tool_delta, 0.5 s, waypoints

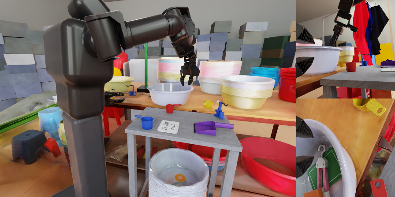R 276 191 1052, 8 88 47, -99 13 -8, 34. L -173 272 977, 100 -10 0, 10 99 11, 25. Camera 360, 0 28 96, 100 0 0

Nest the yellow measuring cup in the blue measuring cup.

R510422446517493520499 L500500500500500500501
